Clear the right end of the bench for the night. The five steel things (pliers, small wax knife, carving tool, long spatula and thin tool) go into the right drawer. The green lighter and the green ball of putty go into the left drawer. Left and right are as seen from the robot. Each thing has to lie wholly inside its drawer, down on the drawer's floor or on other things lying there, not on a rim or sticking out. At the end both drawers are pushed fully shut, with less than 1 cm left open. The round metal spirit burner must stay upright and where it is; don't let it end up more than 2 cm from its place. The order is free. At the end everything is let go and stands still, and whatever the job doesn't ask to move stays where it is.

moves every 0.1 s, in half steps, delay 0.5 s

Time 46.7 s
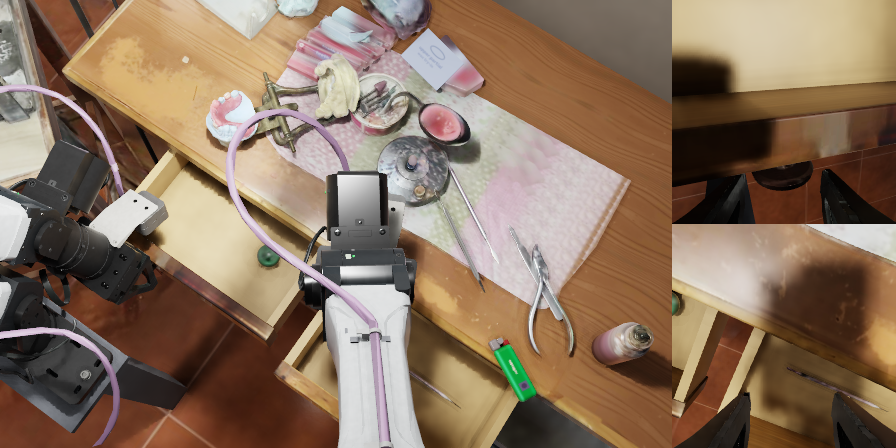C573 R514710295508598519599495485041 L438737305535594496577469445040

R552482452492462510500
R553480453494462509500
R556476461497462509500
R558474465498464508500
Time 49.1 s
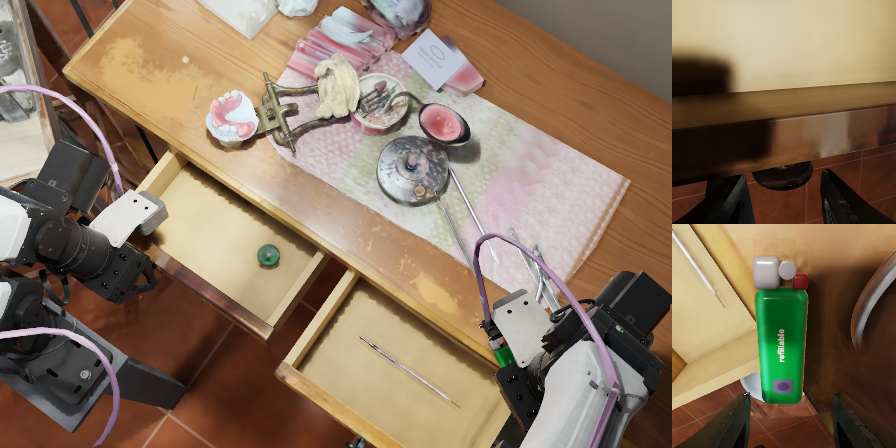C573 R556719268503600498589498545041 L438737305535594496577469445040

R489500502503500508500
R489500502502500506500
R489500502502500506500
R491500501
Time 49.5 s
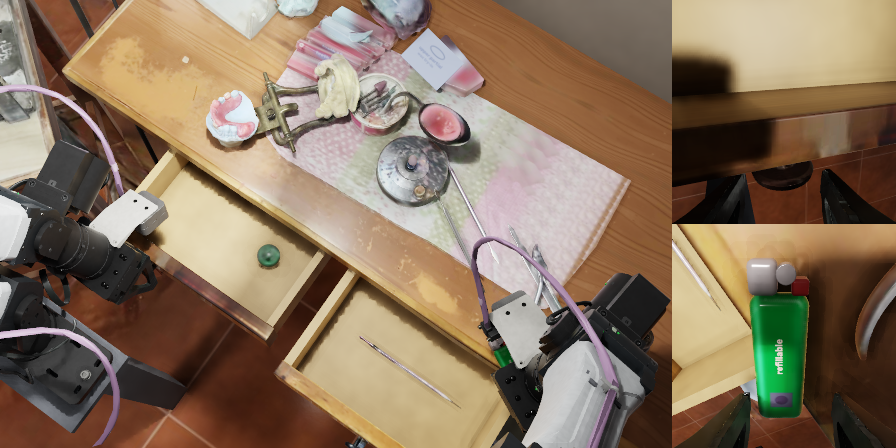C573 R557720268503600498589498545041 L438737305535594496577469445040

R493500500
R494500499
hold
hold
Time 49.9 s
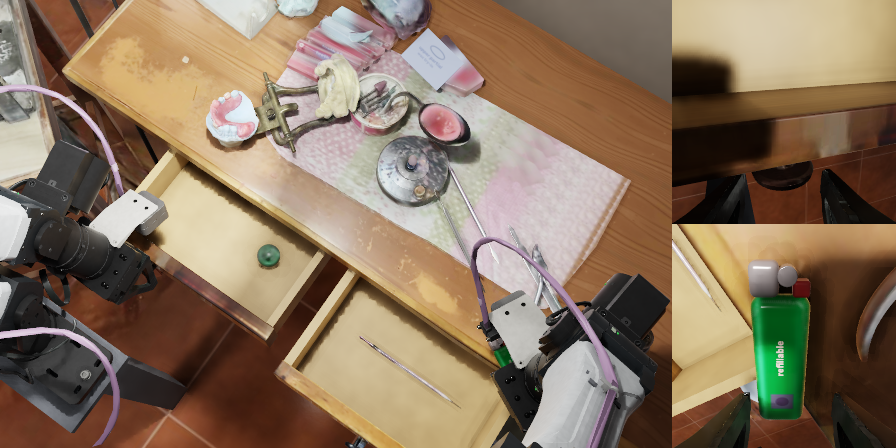C573 R556720268503600499589498545041 L438737305535594496577469445040

hold
hold
hold
R503498501502500499460
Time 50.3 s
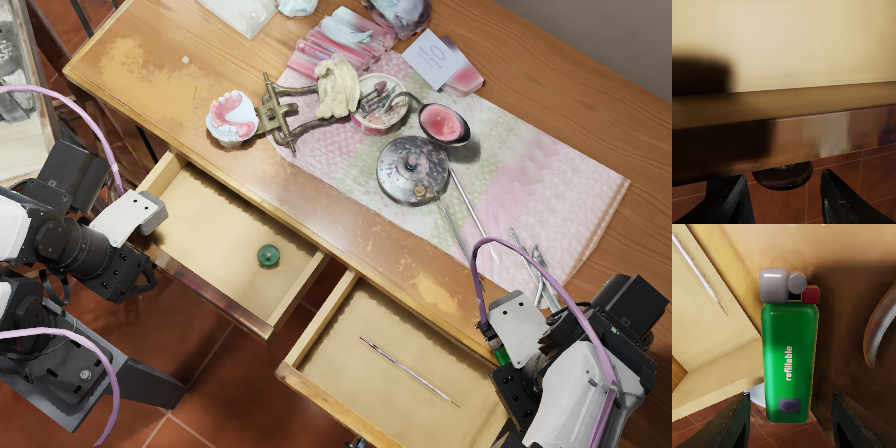C573 R555720268500600499589500545041 L438737305535594496577469445040

R503498501502500499460
R503498501502500499480
R503498501502500499480
R503498501502500499480
R501466502500494500490
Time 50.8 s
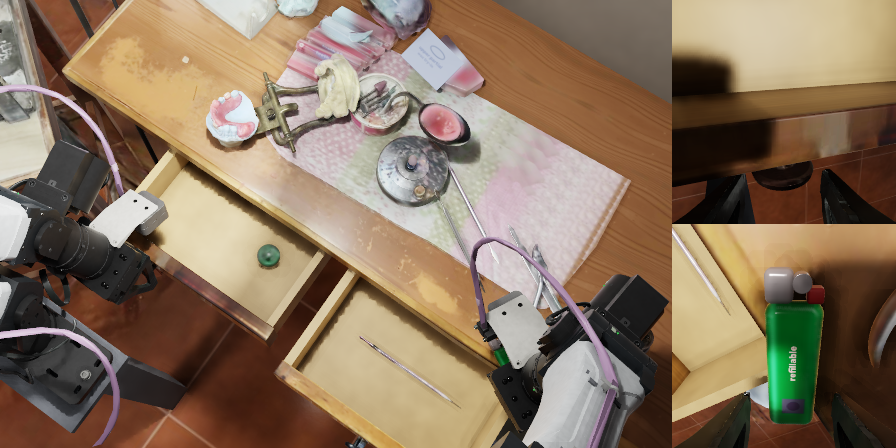C573 R555720268500600499589500545022 L438737305535594496577469445040

R501434502499486503490
R482414512499480503490
R462408522501476502490
R432440523498478504490
R412470526494482506490
R410490527494490506490
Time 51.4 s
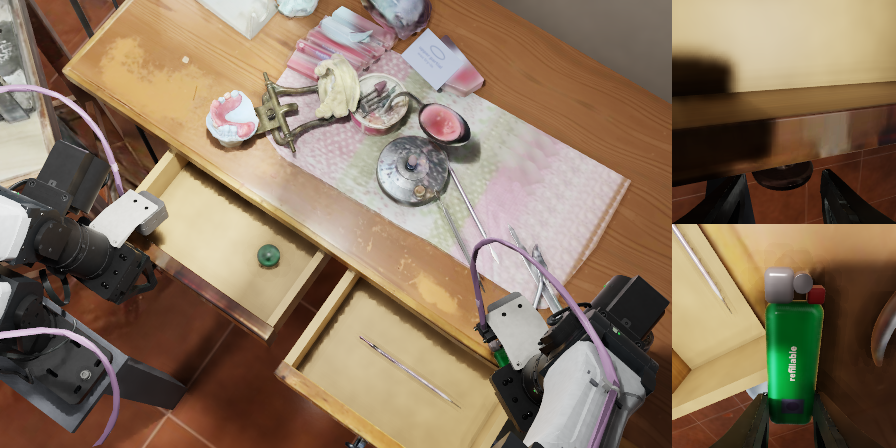C573 R555718267499600497588502547022 L438737305535594496577469445040

R413496528498496504490
R416496529499498503490
R415498527499500503490
R416498529498502501490
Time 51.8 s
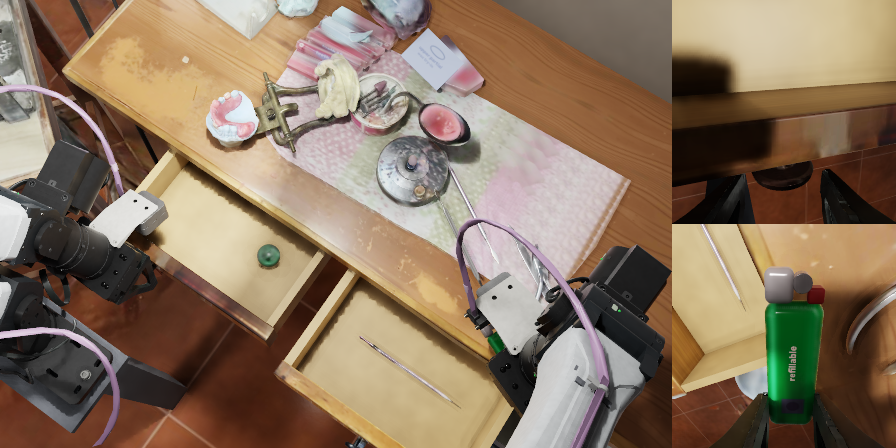C573 R548708272499600498581502559022 L438737305535594496577469445040

R416500529498502501490
R419502529498502501490
R420502531497502502490
R420504535497502502490
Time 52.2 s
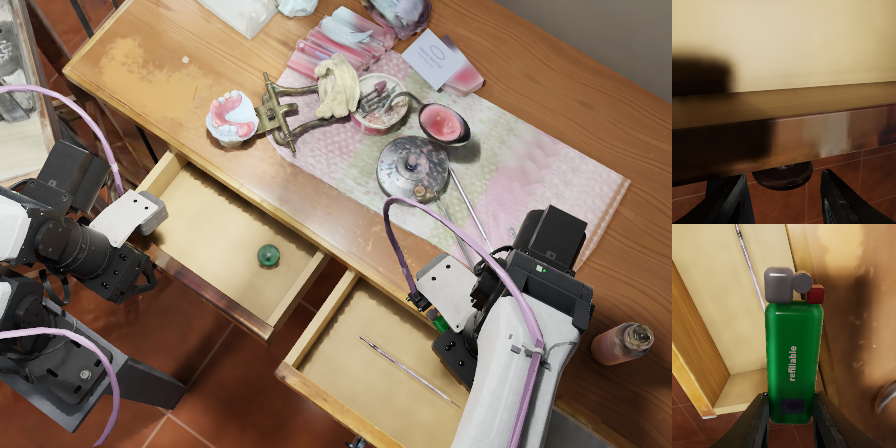C573 R535708278497600496576504565022 L438737305535594496577469445040

R421502540499502503490
R420500542501502502490
R420500542501502502490
R419502544501500502490
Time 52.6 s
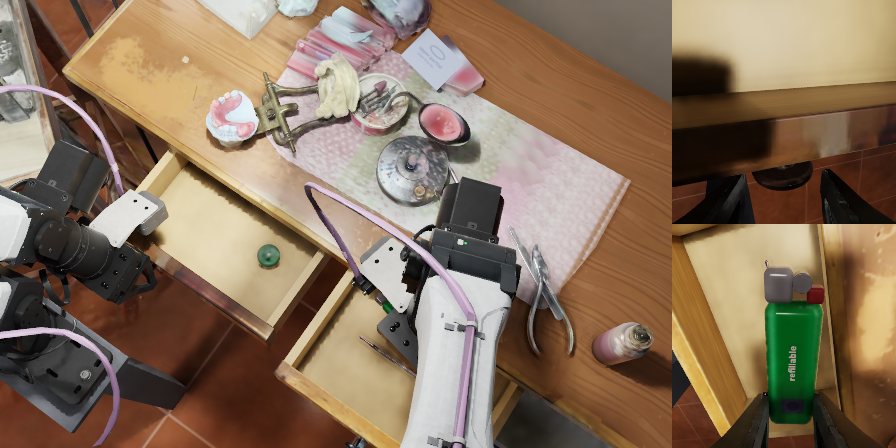C573 R521709283497600495573506568022 L438737305535594496577469445040

R419502544499500503490
R419508541499500503490
R419512541499500503490
R423526536498498501490
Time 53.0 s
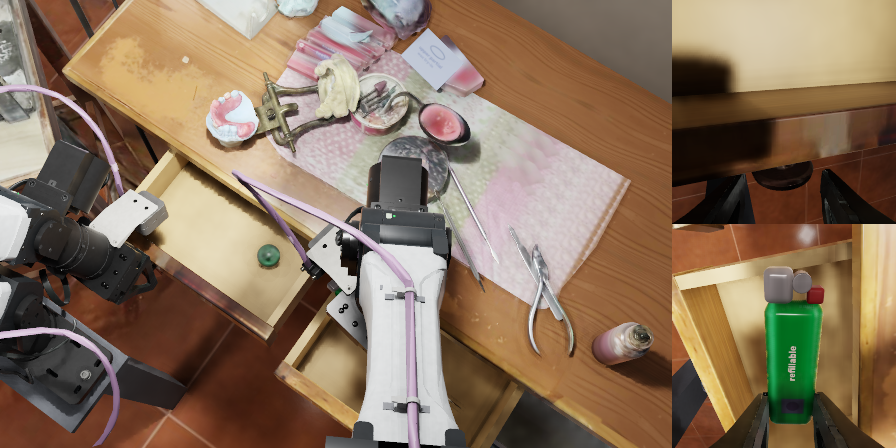C573 R508710288496600494570507571022 L438737305535594496577469445040

R426534536501498502490
R435550535501498502490
R440558537504498502490
R452568536504496502490
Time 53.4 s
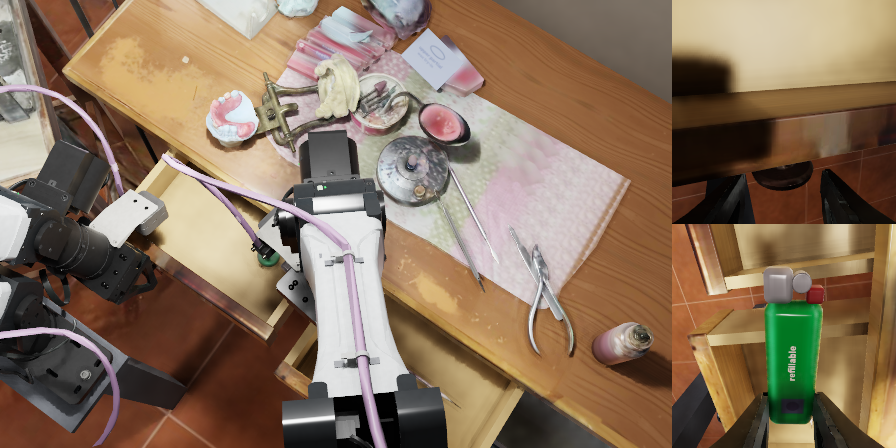C573 R494712295496600492566509575022 L438737305535594496577469445040

R456574536505496504490
R464572533507496503490
R468564531508496505490
R471552529509498503490
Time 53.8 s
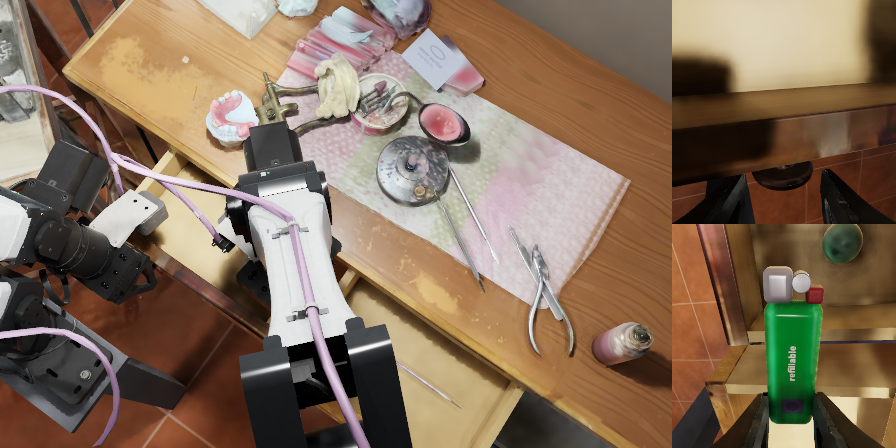C573 R486719297496599488563512577022 L438737305535594496577469445040

R478534524509498503490
R481528522507498503490
R482528516506498501490
R483530514
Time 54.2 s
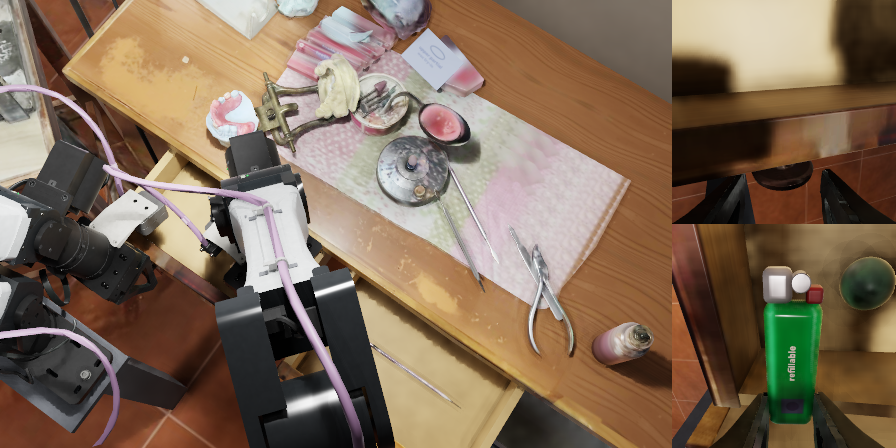C573 R481731299496599487560513579022 L438737305535594496577469445040

R482528512
R483522514
R485520514504498502490
R484520513
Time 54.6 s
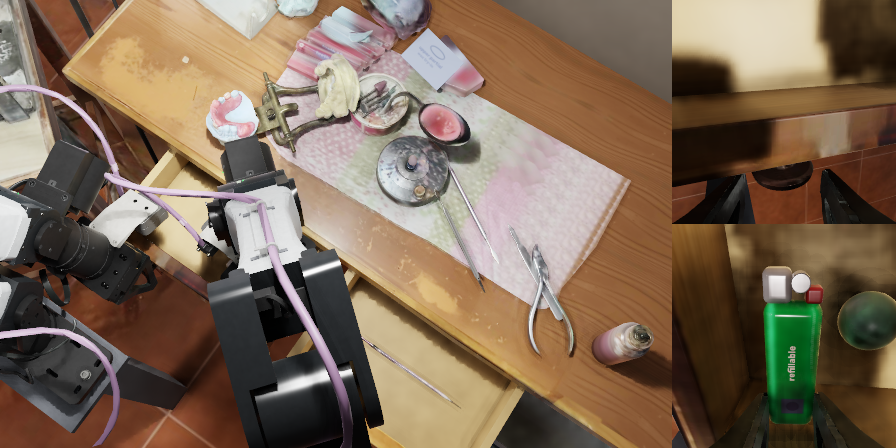C573 R480736301495599488559512579022 L438737305535594496577469445040

R484520513
R486516512
R486510512
R486506512
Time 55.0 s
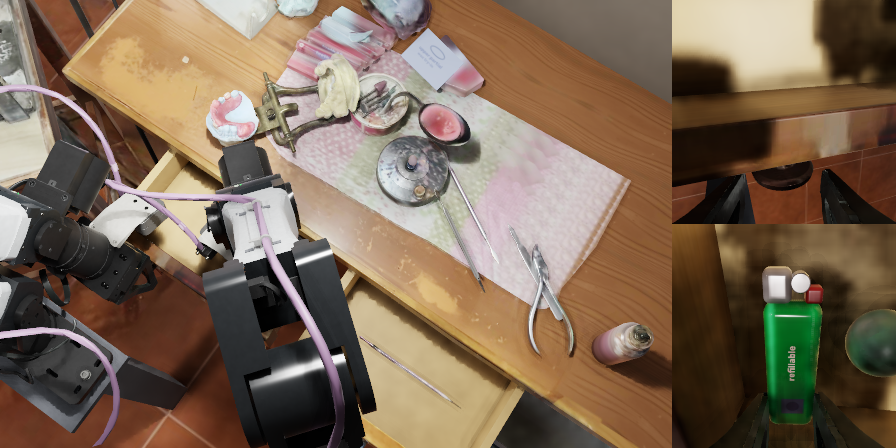C573 R479740301495599488559512580022 L438737305535594496577469445040

R486504512
R488504510
R487504509
R490504507
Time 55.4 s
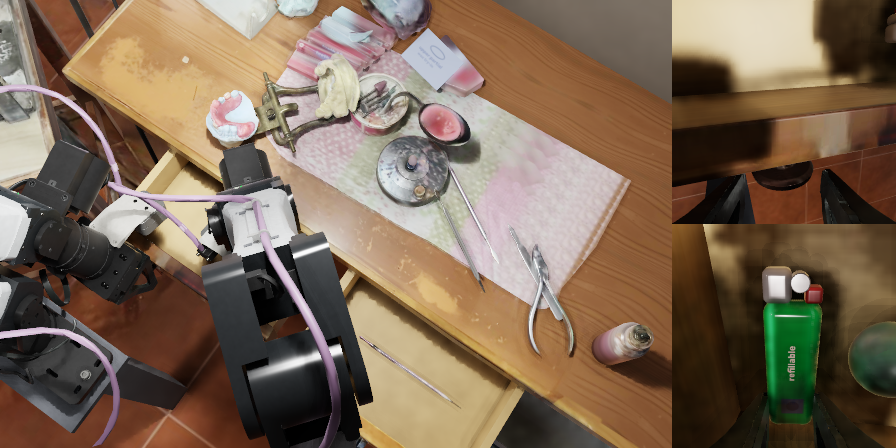C573 R479742301495599488559513580022 L438737305535594496577469445040

R493502504
hold
hold
hold
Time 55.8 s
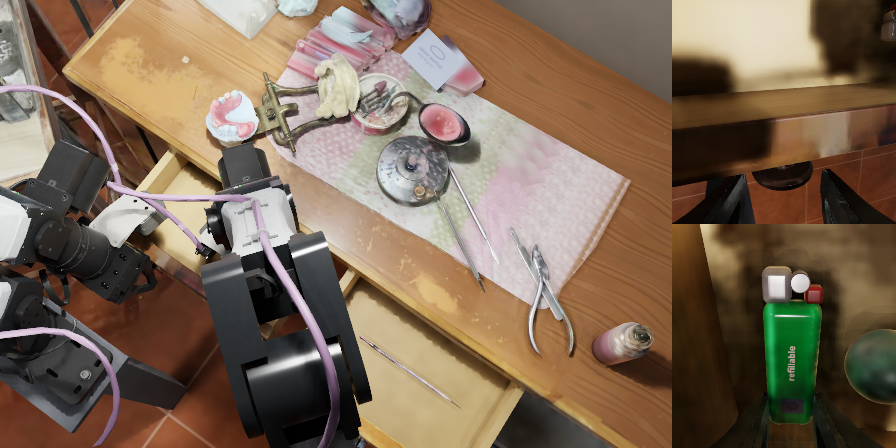C573 R478742302495599489558512581022 L438737305535594496577469445040

hold
hold
R502500499500500500514 L500500500500500500489
R502500499500500500512 L500500500500500500489
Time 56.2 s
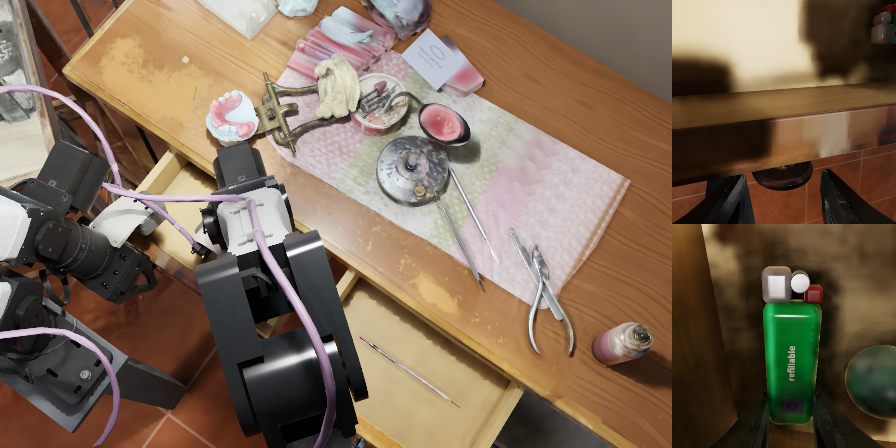C573 R477743303494599490558512581022 L438737305535594496577469445040

R502500499500500500510 L500500500500500500494
hold
hold
hold
R502470499500506500500
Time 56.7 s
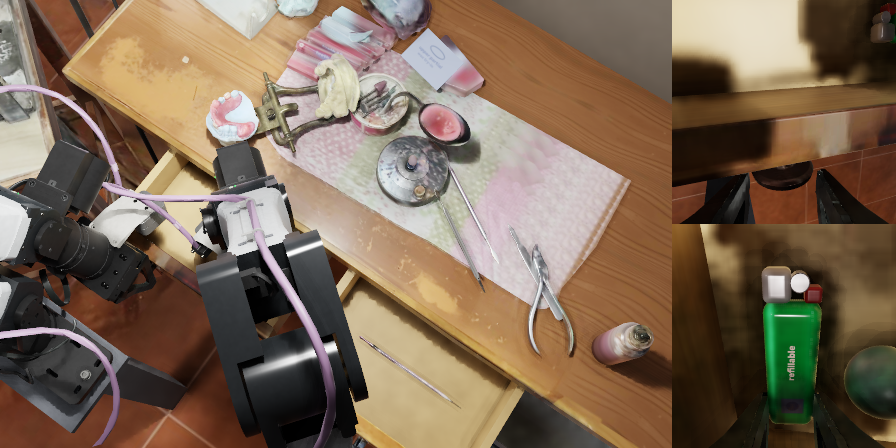C573 R477743303494599490558512581033 L438737305535594496577469445031

R502440499502512499500
R502434499502512499500
R502410503504516499500
R503398505504518499500
R504390502503520498500
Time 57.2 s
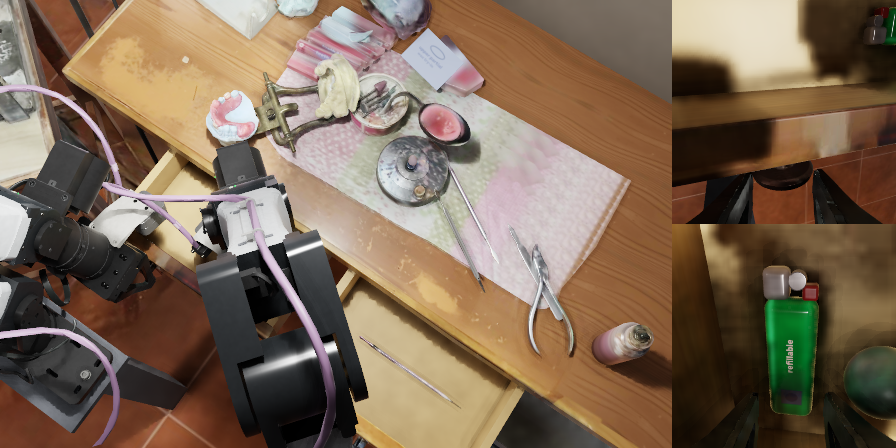C573 R477743303494599490558512581033 L438737305535594496577469445031

R519390500503524498500
R533392495502526496500
R541404490499526496500
R563416490499526496500
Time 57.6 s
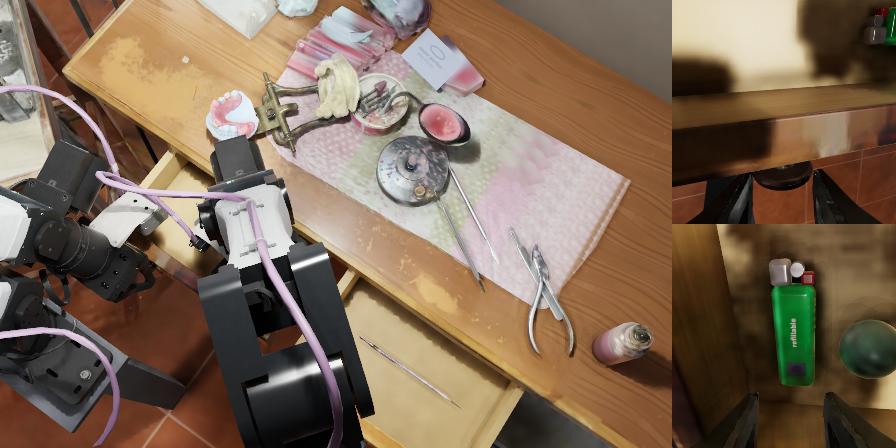C573 R477734303494599490563511577033 L438737305535594496577469445031

R577428490501526494500
R591444489501524494500 L507500510
R595454488503522493500 L514500517502500499500
R597468484502520492500 L521500529505498497500
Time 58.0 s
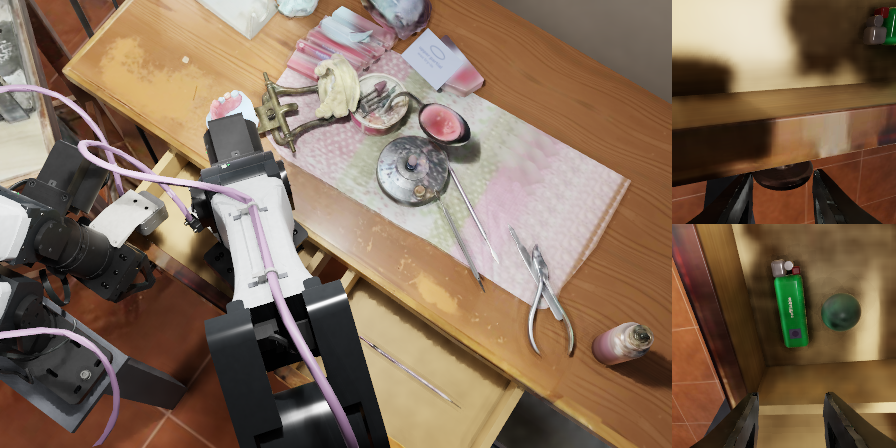C573 R479720303493600493571510570033 L438737305535594496577469445031

R598476479499516491500 L529500541510496493500
R599480480500514493500 L532502546513494491500
R599480480502512492500 L537502553514492488500
R598478482502510492500 L538502554517492486500
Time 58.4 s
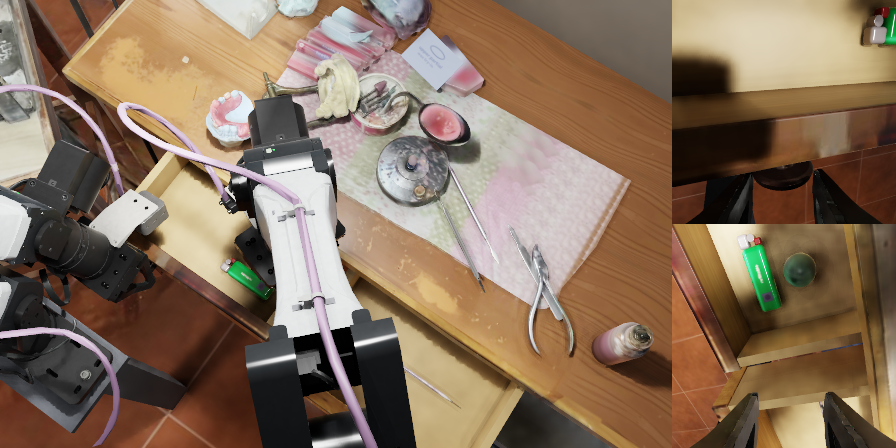C573 R491712304492600495581509559033 L438737305535594495577468445031

R596476483502510492500 L538502554521490484500
R596476483502510492500 L538500554523488485500
R597474484502510492500 L538500554525488484500
R598472489503510491500 L537500553525488484500
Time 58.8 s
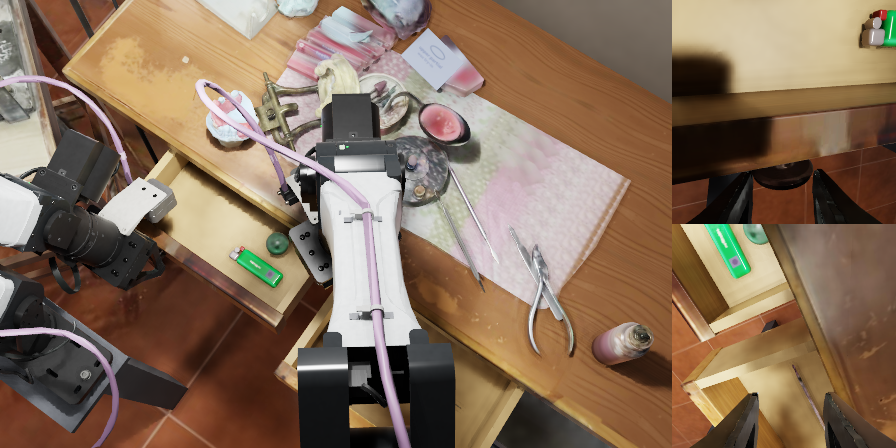C573 R506711303493600495587509548033 L442737311538592499577468445031

R597470492503510491500 L535500554525488484500
R597472494503510491500 L533498550525488484500
R597476492502510492500 L531498547525488486500
R596482490500510493500 L527496542523488487500
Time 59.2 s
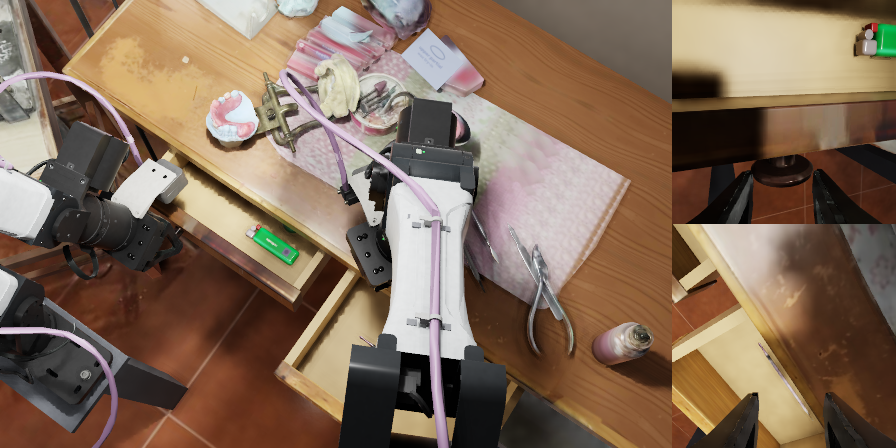C573 R520710301493600496592508539033 L448738318545589509577467445031

R596488485496510493500 L526496540523488487500
R594490484494510494500 L521494536520490490500
R593490485494510494500 L519494533520490490500
R592492483494512494500 L516494528516492492500
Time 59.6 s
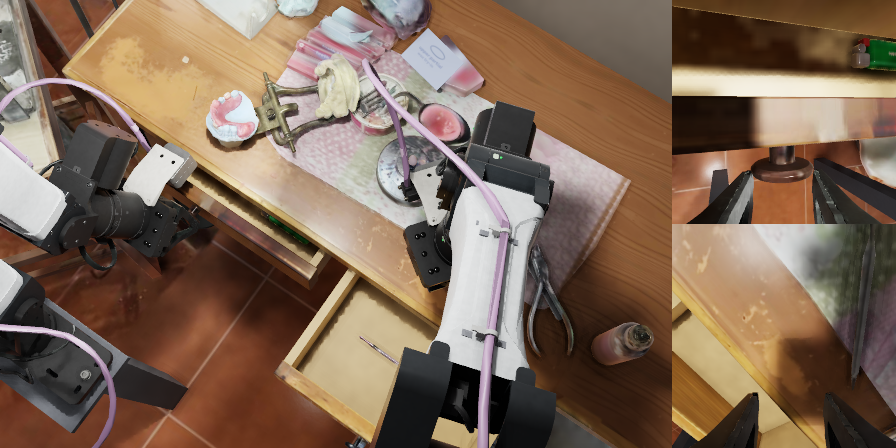C573 R535707301495600500595505530033 L453738325551583521577466445031

R591498481494514494500 L515492526514494493500
R567522482494516494500 L513492523511494495500
R542540484494514494500 L511492521509496496500
R523548487494512494500 L511492521509496496500
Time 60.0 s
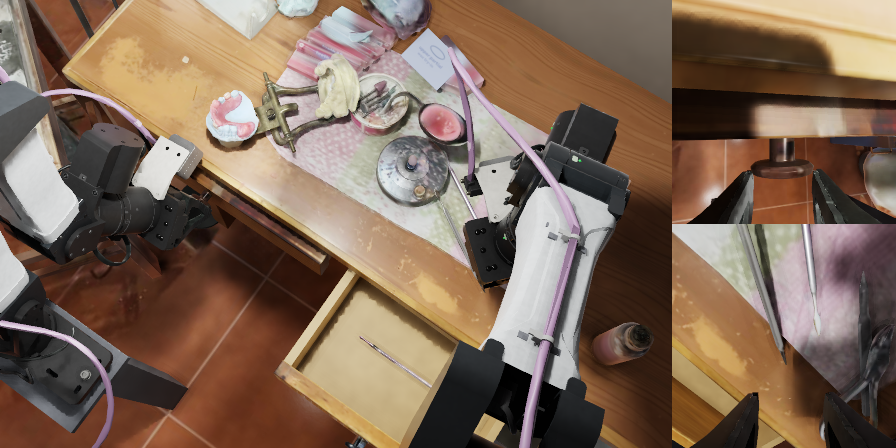C573 R550705301496600501598503521033 L456738329555578530577467445031

R515538490496510493500 L510492520509496496500
R512536492497508495500 L510492520508496497500
R510532493498504494500 L510492520508496497500
R510534493497502495500 L510492520508496497500
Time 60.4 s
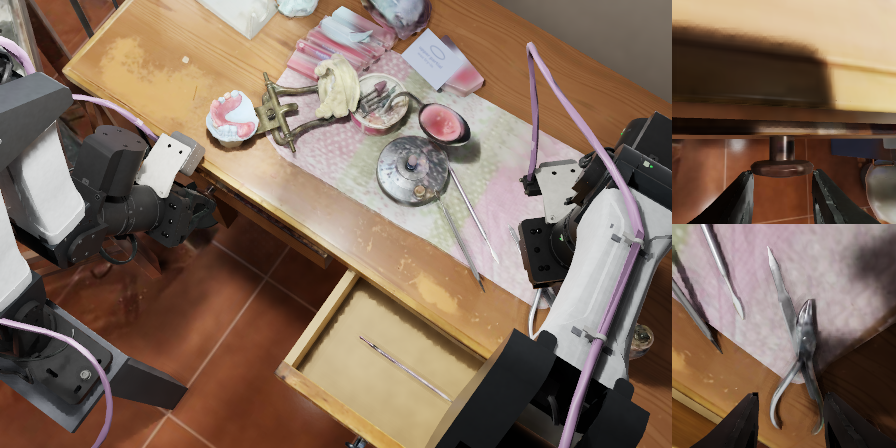C573 R562707300498600500599502512033 L457739331556576533577467446031

R508532490495502496500 L510492520508496497500
R509530492495502496500 L510492520508496497500
R508526490497502495500 L510492520508498497500
R507526488 L510492520508498497500
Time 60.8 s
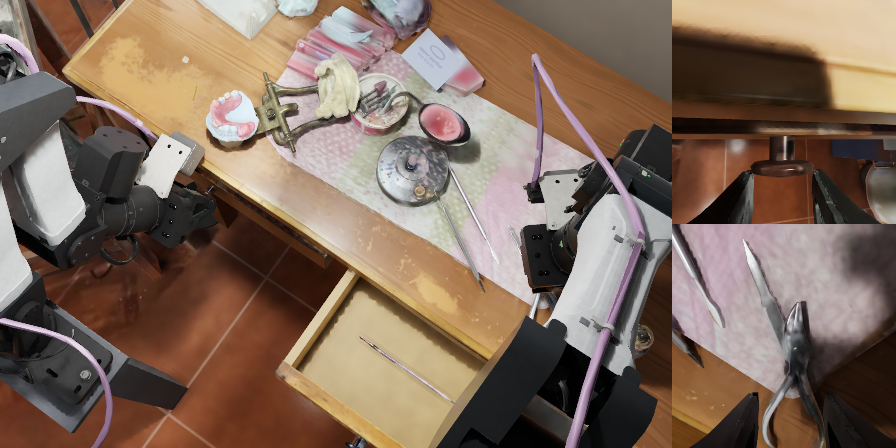C573 R563712300498600501600502509033 L457739331556576533577467446031

R507526488 L510492520508498497500
R508520490495502496500 L510492520508498497500
R508516490495502496500 L510492520508498497500
R507512488495502496500 L510492520508498497500
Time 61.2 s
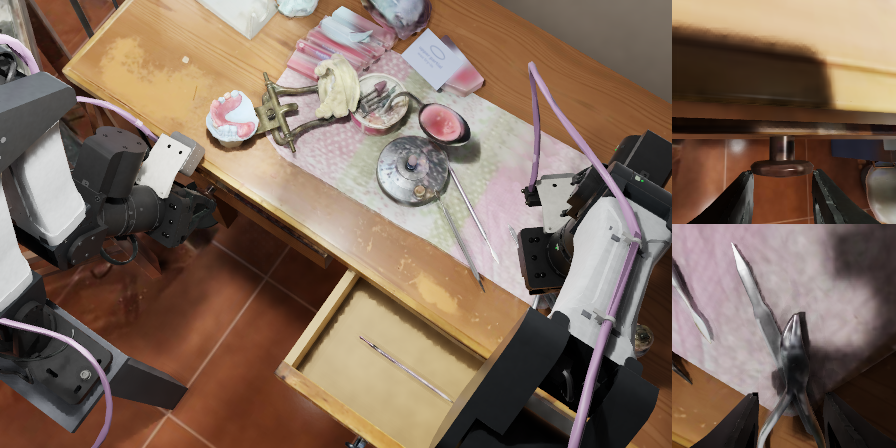C573 R563716300498600501600502509033 L457739331556576533577467446031

R505508490 L510492520508498497500
R505506490495502496500 L510492520508498497500
R504506488495502496500 L510492520508498497500
R504506488 L510492520508498497500
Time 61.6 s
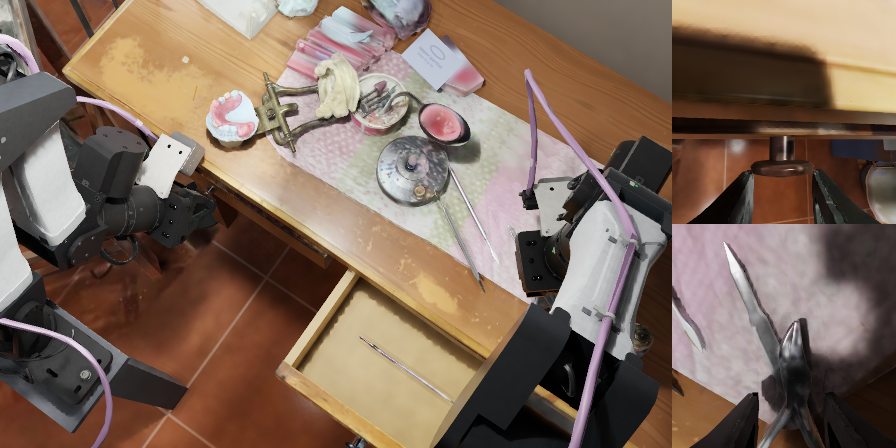C573 R563718300498600501600501509033 L457739331556576533577467446031

R502504492 L510492520508498497500
R502500496 L510492520508498497500
L510492520508498497500
L510492520508498497500
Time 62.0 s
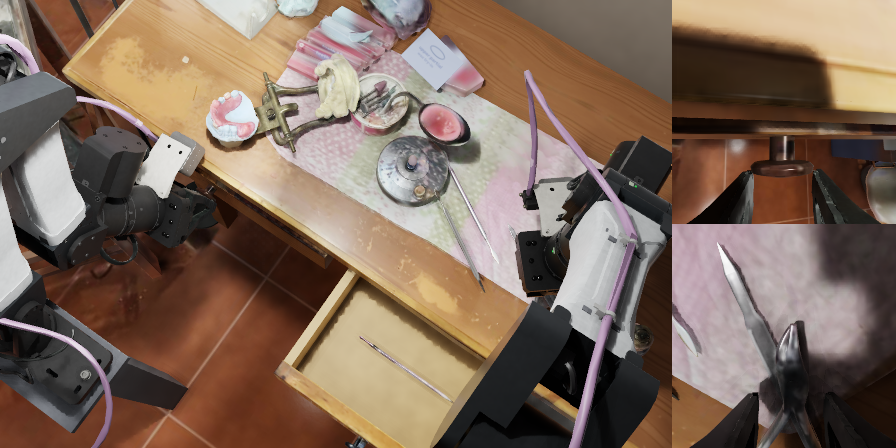C573 R563719300500600500600500508033 L457739331556576533577467446031

L510492520508498497500
L510492520508498497500
L510492520508498497500
R500500500501500502468 L510492520508498497521
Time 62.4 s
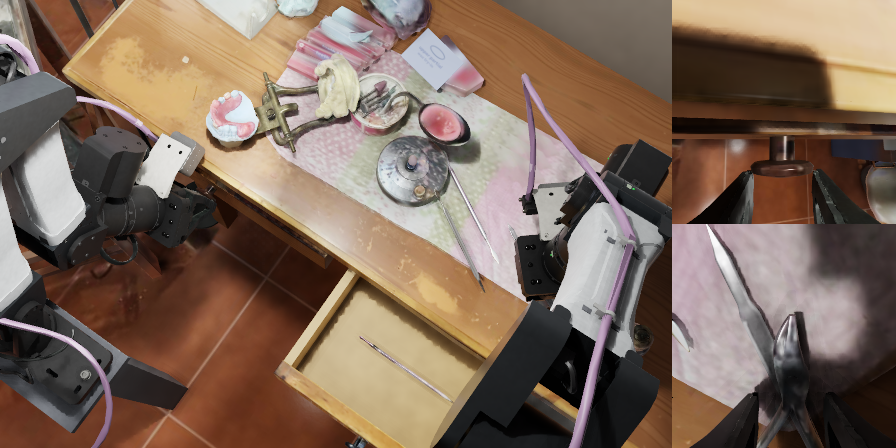C573 R563719299500600499600500508033 L457739331556576533577467446031

R500498500501500502468 L510492520508498497521
R500498500500500500485 L509494518508498497512
R502498499500500500485 L505496508
R502498499500500500485 L504496502
L503496501
R500468500499486503490 L493488493496500501500
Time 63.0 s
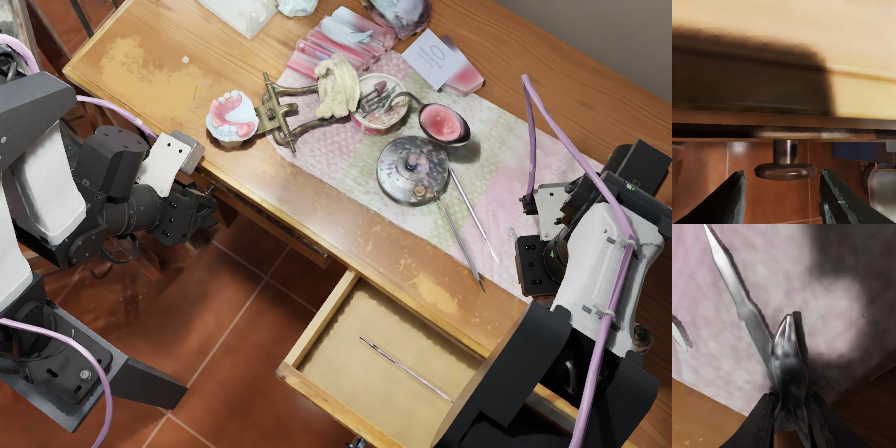C573 R563719299501600499600500508016 L458738332555576535578468446050

R500440500499474503490 L482480488492502503500
R501440502499476503490 L484480487492502503500
R488428496502468503490 L477484476488506508500
R471422481502460506490 L469496460482508512500
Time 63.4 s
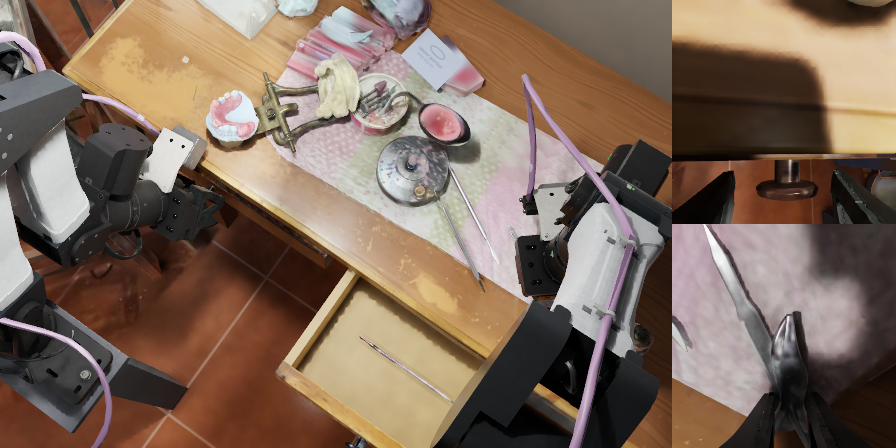C573 R563719299501600499600500507016 L458738334556574537578469445051

R450432463502456506490 L464490459480508513500
R436448456503456505490 L465484461480510513500
R423476448502458506490 L465486461478510514500
R420492450501460509490 L466482462478512517500
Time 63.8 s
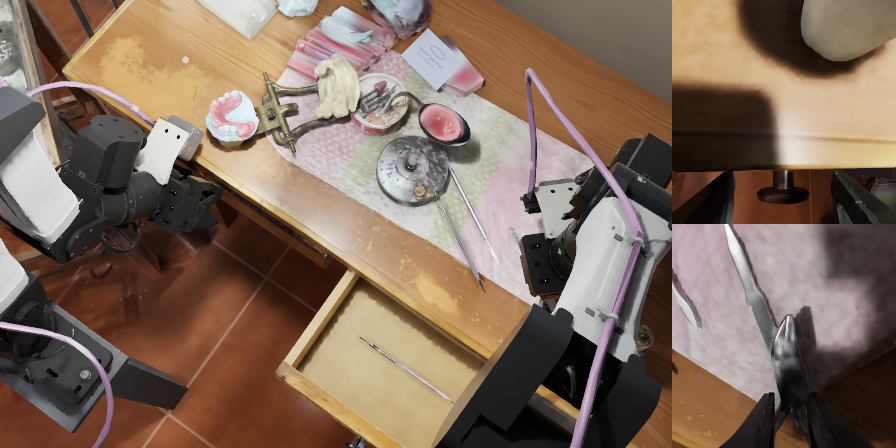C573 R564715298499600497599501516016 L458733335556574538578469446051

R422496460504462507490 L468474469479512519500
R428494466508462505490 L467468471480510520500
R432492468509464503490 L465458475479510523500
R432494468509464503490 L460454476480510525500
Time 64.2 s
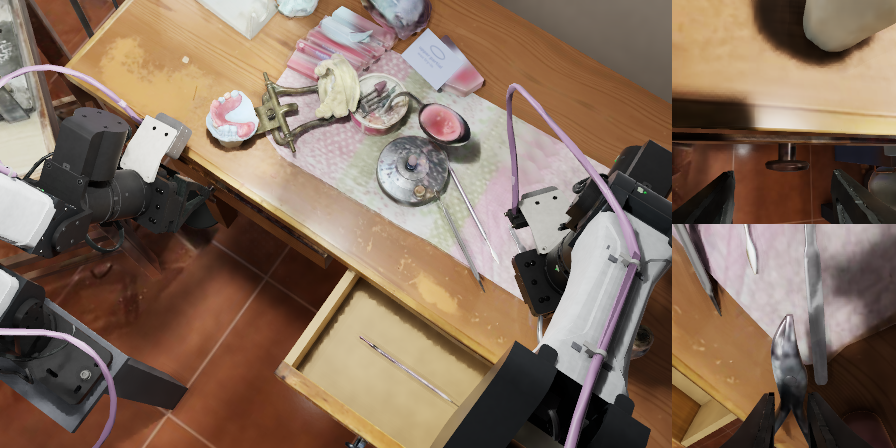C573 R557709290498600495594504533016 L454728333553577535579470446051

R432504468508464505490 L455444479480510528500
R433512467506464506490 L451438480480510532500
R453508483507472503490 L458458475483508525500
R457516485507474503490 L468482469484508520500
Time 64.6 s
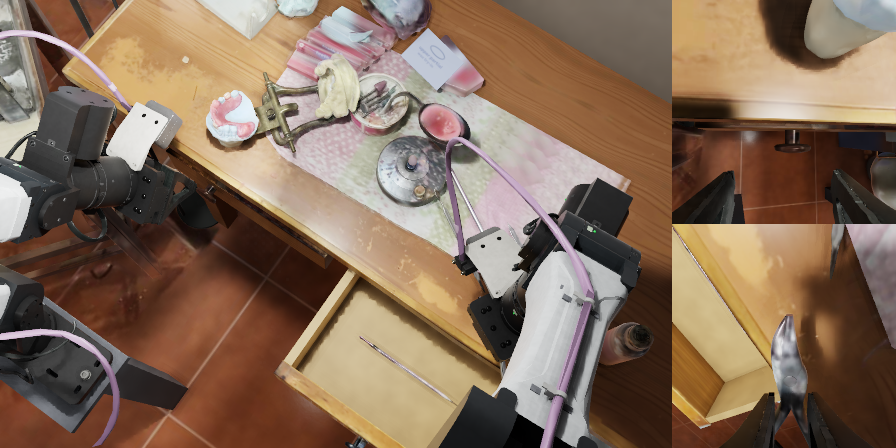C573 R545710280495600492588508548016 L451721333549581531579473445051

R457526485508472502490 L474506464484506513500
R451544480507470503490 L483506473488504508500
R454554480505470504490 L488500486493502504500
R465562494507474503490 L491498489
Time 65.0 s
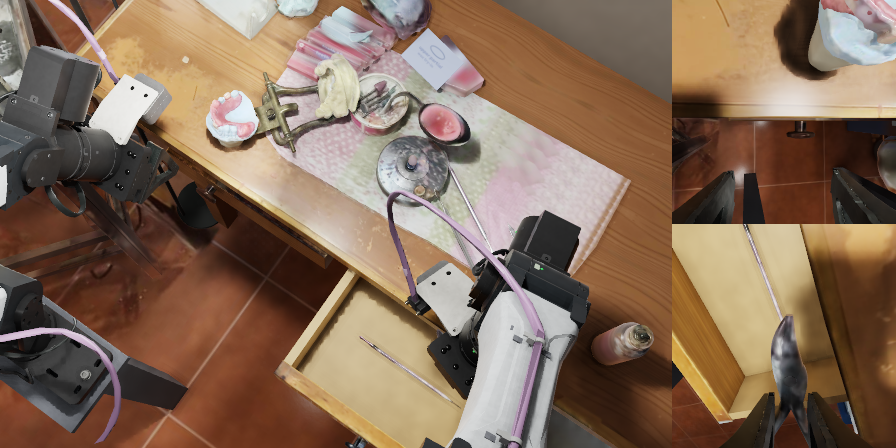C573 R535713272494599490579511560016 L447709336541587528580480444051

R473568503509476503490 L494496494
R478570507509478503490 L499492498
R481566508507482503490 L501492502
R484554513508484502490 L502494503
